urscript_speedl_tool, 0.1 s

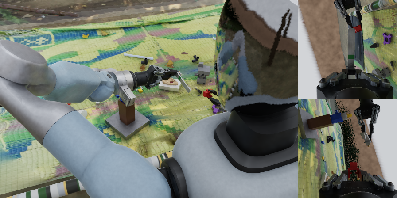R 225 677 796, -71 6 70, 11 -97 20, 26. L 89 611 841, 84 19 51, -27 96 10, 16. Camera 883, 0 66 75, 100 0 0

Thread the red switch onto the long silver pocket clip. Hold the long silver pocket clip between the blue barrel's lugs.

speedl(in_tool([0.018, 0.033, -0.023, -0.22, 0.16, -0.23]), a=5) # right
rq_move(255) # right
speedl(in_tool([-0.020, 0.022, 0.104, 0.18, -0.15, -0.29]), a=5) # left
rq_move(255) # left
